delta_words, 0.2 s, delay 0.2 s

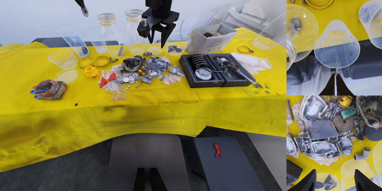R 56 178 355, 4 99 13, -82 -4 58, 50. L -252 93 485, 3 99 12, -99 1 17, 3. Base. Camera 289, 0 87 50, 100 1 0

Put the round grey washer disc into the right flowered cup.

R right 6 down 28 away 36 tipaway 4 ccw 13 tipright 2 close 4 L left 5 down 4 near 1 tipnear 1 tipleft 1 close 3 B500500500
